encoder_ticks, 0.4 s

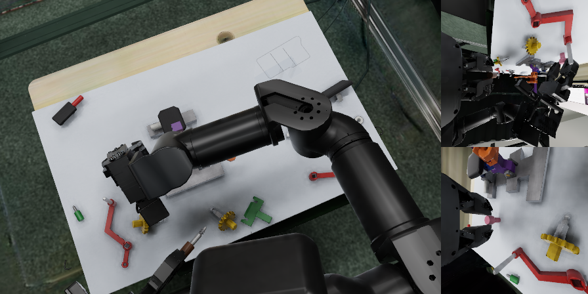R joints -81 -3 98 -85 46 -7 74, 470 140 40, 48 7 -88, -15 99 -1, 27. L joints -43 99 -112 -144 119 -7 -32, 187 101 119, 46 -87 -19, 11 -15 98, 20. Camera 131 40 1046, 25 -12 -96, -39 -92 1
1132,2010,3168,1078,2569,1968,2889,27,1560,3175,774,407,3406,1972,1689,20

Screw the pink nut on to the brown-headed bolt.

1106,2000,3146,1052,2540,1957,2916,0,1560,3175,774,407,3406,1972,1689,0
